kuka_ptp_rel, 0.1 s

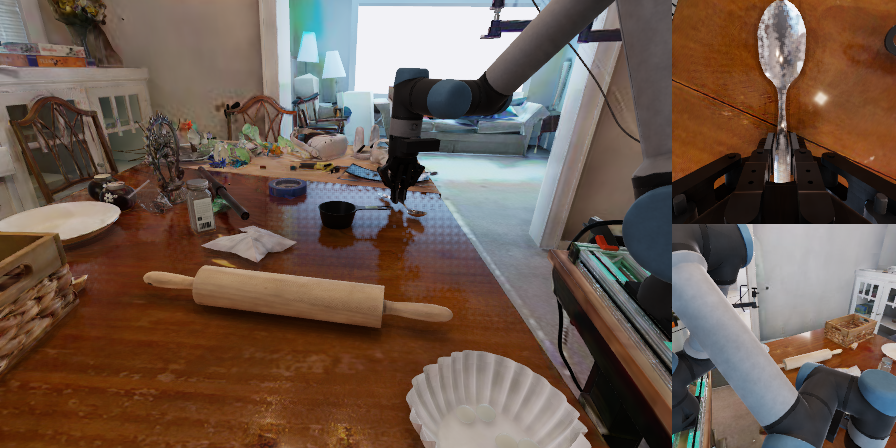R joints -230 -63 108 -135 -90 -176, 469 -352 31, 1 0 -100, 81 59 0, 13. Camera 438 539 329, 20 -89 -40, -97 -23 3

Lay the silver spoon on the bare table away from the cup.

GRIP(5.6)
